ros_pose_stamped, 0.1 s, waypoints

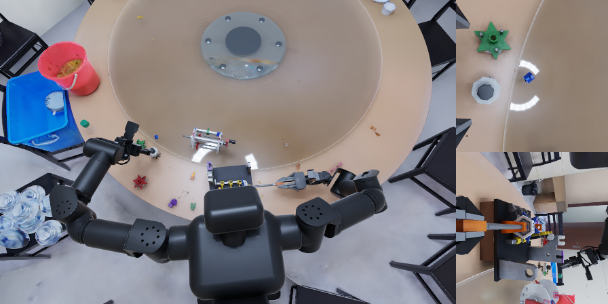R 219 -253 112, -1 97 -25, 100 1 0, 14. L 469 431 132, 35 -14 -93, -43 -90 -2, 102. Camera 10 4 1258, 33 -1 -94, -9 -100 -2
right_pose: {position: {x: 0.2194, y: -0.2527, z: 0.1119}, orientation: {x: -0.558, y: -0.562, z: -0.429, w: 0.434}}
right_gripper: {position: 0.0141}
left_pose: {position: {x: 0.4687, y: 0.4314, z: 0.1317}, orientation: {x: 0.957, y: -0.217, z: 0.190, w: 0.032}}
left_gripper: {position: 0.1022}

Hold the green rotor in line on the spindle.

right_pose: {position: {x: 0.2196, y: -0.2526, z: 0.1121}, orientation: {x: -0.558, y: -0.561, z: -0.432, w: 0.434}}
right_gripper: {position: 0.0000}
left_pose: {position: {x: 0.4739, y: 0.4522, z: 0.1156}, orientation: {x: 0.962, y: -0.198, z: 0.186, w: 0.027}}
left_gripper: {position: 0.1027}
